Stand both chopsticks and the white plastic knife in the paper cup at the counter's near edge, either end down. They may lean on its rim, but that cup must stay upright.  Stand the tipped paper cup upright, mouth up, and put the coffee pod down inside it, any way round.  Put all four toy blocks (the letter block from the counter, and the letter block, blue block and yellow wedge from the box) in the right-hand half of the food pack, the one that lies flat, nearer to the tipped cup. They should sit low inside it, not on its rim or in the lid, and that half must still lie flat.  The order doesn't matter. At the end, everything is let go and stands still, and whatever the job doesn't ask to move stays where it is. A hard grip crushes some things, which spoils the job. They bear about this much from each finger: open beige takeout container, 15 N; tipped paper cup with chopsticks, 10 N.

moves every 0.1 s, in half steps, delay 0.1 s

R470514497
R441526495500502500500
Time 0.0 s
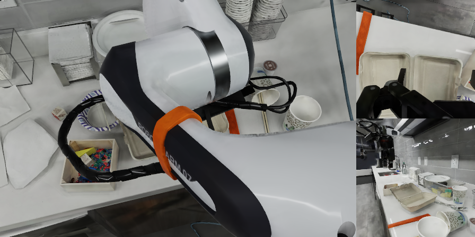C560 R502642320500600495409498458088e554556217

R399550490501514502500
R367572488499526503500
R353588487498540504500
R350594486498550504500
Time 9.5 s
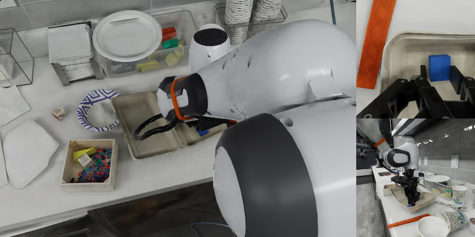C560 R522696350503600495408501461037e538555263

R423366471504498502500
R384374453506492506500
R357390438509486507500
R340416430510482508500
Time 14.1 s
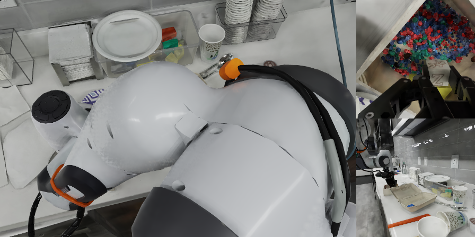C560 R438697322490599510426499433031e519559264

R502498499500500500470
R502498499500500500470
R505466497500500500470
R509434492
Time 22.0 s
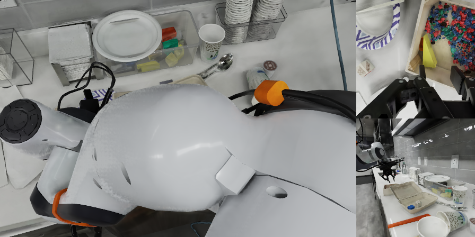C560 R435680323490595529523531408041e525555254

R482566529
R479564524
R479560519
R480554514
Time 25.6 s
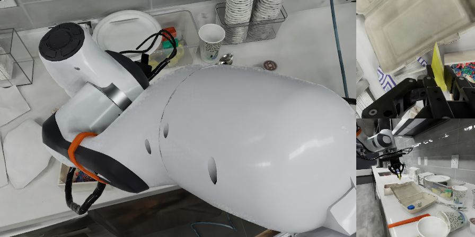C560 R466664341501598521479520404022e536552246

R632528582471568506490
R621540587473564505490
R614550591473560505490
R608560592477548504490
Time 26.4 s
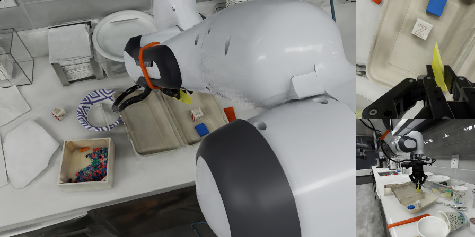C560 R507680368505600501431504428021e534557268

R545590560496498505490
R516578535497496506490
R498564520497496506490
R489536509497496506490
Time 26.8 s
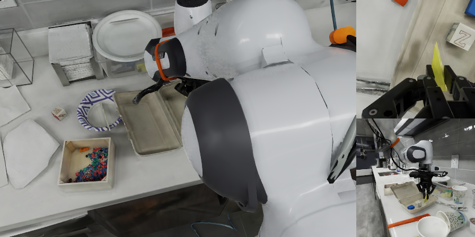C560 R516694377506600499430504429021e531563279

R489512504497496506490
R489496504498496508490
R489492502498498508490
R490494499498498508490
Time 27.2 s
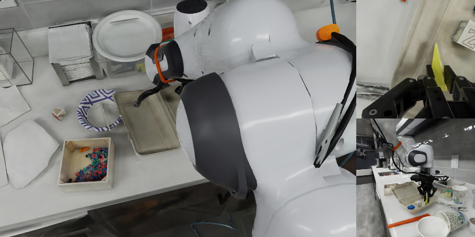C560 R516698378506600499430504429021e530565283

R490494499498498508490
R492494498499498505514
R496494498498498504511
R498496497498498501511
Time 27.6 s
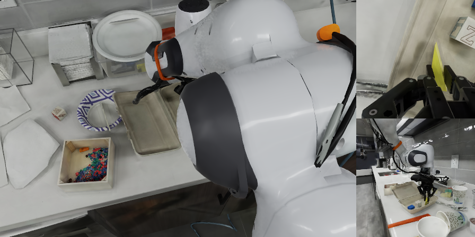C560 R515697378504600499430502428025e531565283

R500496496
R501496495
R501498495
R501498495
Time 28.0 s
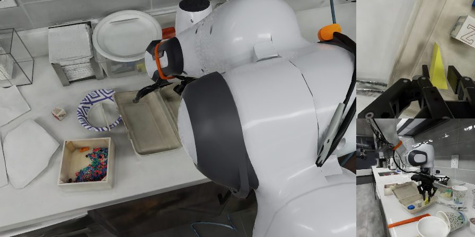C560 R515697378503600499431501428033e531565283

R502496496
R501496497
hold
hold
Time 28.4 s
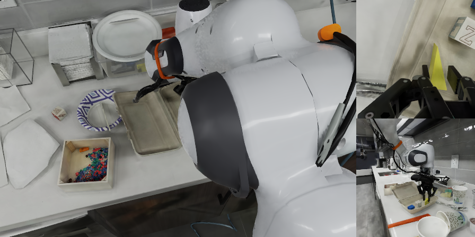C560 R515697378503600498431501428033e531565283

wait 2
R496462498
R491426496
R449396493
R410378488
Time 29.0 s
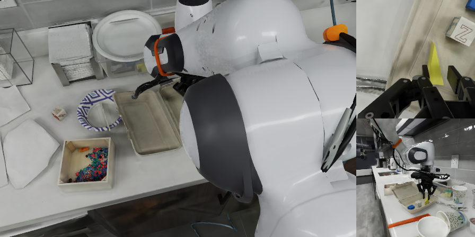C560 R514692377503600497431500428033e531563280

R369392482502498499500
R343412479503496498500
R333440478503496498500
R333458480502494496500
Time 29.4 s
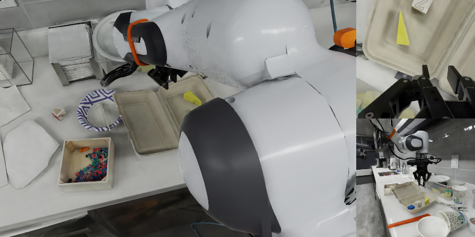C560 R494675374500600498433499425033e530560273

R333472485502494496513
R333480492502494496513
R330492499502494496510
R326502501502494496500
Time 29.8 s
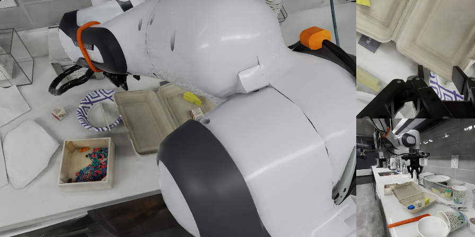C560 R467667369499600499438498422045e524561272

R321512504502494496500
R318520503502496496500
R315532505504496495500
R313542506504498495500
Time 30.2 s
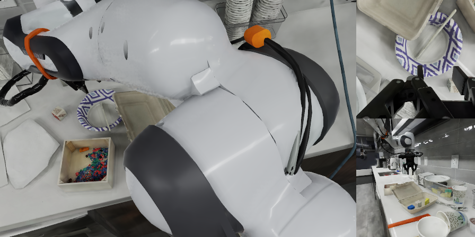C560 R441665365498600499442498418046e515566276

R328564508
R344582511501502495500
R390588518
R428584524502504496500
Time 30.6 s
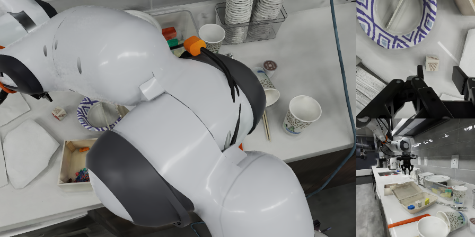C560 R416670361499600499445499417046e504575282

R461562525502504496500
R479538524505504497500
R484520521505504497500
R489514516505504497500
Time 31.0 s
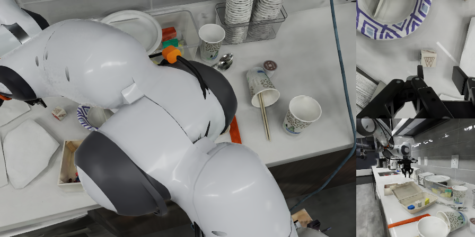C560 R411678363499600498445498417046e498582286

R491514512505504497500
R493518511504504495500
R492520507
R493516504
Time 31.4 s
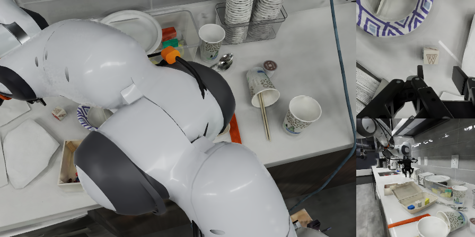C560 R410678364500600500444500417046e498583287

R495510503
R499502503
R502496503
R504494502
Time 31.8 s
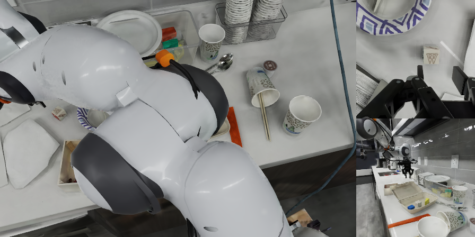C560 R409680364501600501443501418046e496585287

R504496500
R503498498
R502500496
R502498496
R502498496
R502498496
R502498496
R503528494
R505560492
R503582494
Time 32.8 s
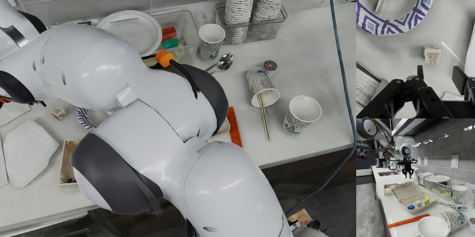C560 R409681364502600500443501418046e496586287

R497596499
R495594503
R494586506
R492556507503500505500
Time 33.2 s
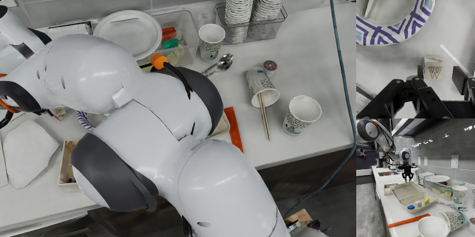C560 R410693363503600499443501418046e495588289

R492532507503500505500
R492512507505500504500
R494504506505500504500
R494504506
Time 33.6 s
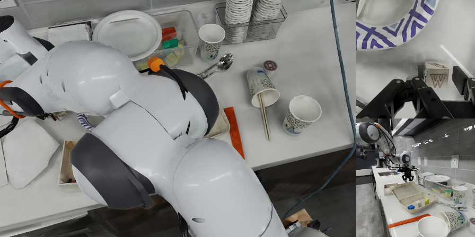C560 R410698363502600499443500418046e494590290

R498504504
R500504500501500502460
R502502499501500502460
R502500499500500500460
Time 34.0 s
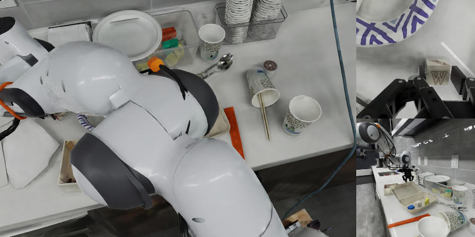C560 R409698364501600501444501417037e494590290

R503498498500500500468
R503498498500500500470
R503498498500500500470
R503498498500500500470
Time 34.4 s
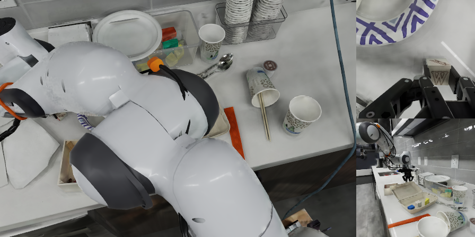C560 R409698364500600501444501417030e494590290

hold
hold
hold
hold
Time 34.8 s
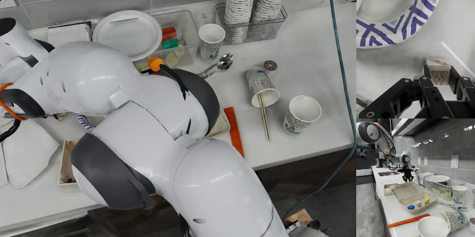C560 R410698364501600501444501417030e494590289

hold
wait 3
R498468501
R498436501
R504392500
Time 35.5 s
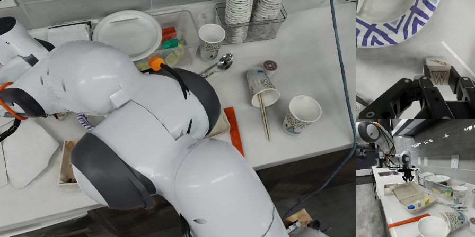C560 R409697364500600501444501417030e495589289

R514360496
R545346497496516498490
R568344497495532499490
R607372500493552500490
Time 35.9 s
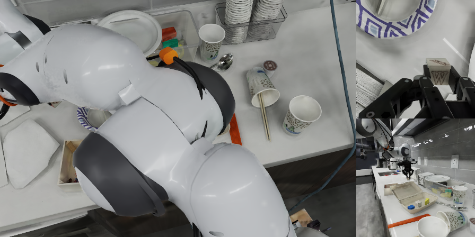C560 R412678366500600503440503420030e499581285

R635402497493568500490
R658444492491584501490
R670472488491592501490
R672498484492600502490
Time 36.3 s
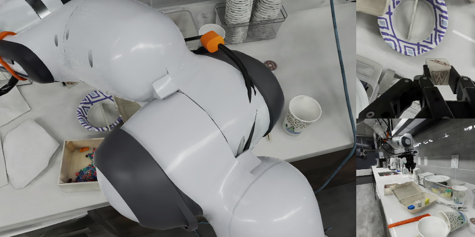C560 R431662369502600504416503446030e509570280

R669514486493602504490
R662528488497602506490
R656536489497602506490
R650546490499594505490
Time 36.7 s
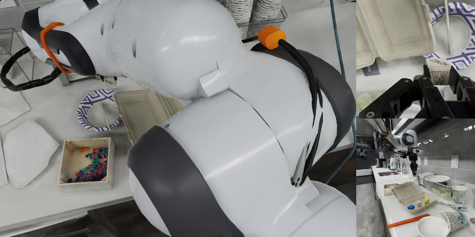C560 R459664371504600501400504495030e519563274

R647552492500588507490
R640560496500570507490
R636566499500554507490
R628576501500534507490
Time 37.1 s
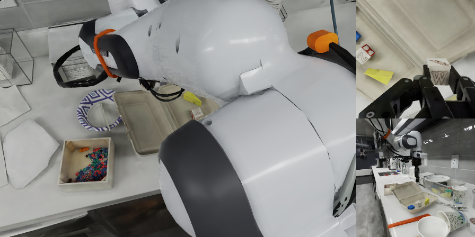C560 R484673372504600500407504537030e527559271

R620586503500518507490
R588588504499508505490
R560588507
R522580510
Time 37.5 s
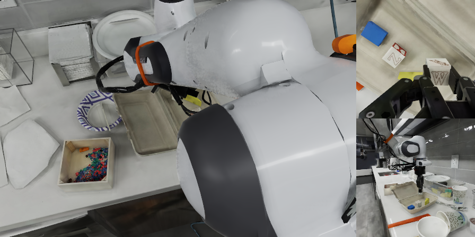C560 R505686371503600500412503548030e530559272

R499572514
R487548517
R485528518
R483510519
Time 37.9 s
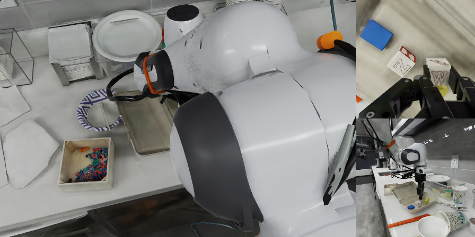C560 R508695370503600499413503548030e529561276

R483502519500496504490
R483500519500496504490
R485500518500496504490
R487502517500498504514
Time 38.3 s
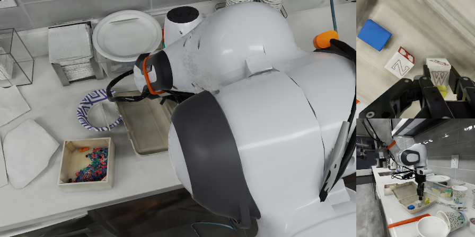C560 R507696370502600500412502548030e528562276

R490502515499498503511
R494504510498500501511
R499504505
hold
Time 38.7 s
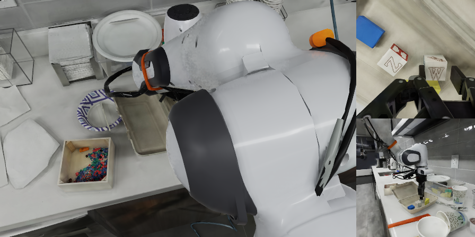C560 R506696372501600500412500547041e528562277

hold
R502498496
R501496495
R501496495
